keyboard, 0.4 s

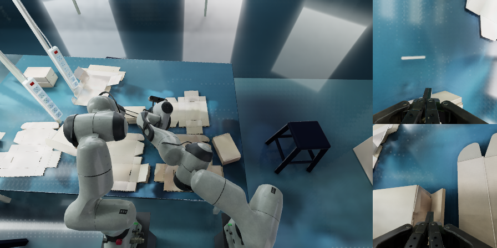R -249 1123 853, -43 78 46, 90 43 11, 0. L -477 1126 840, -3 87 50, -6 -50 87, 0. Camera 1170, 1 83 56, 100 -1 0

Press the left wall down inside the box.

R> a4 f9
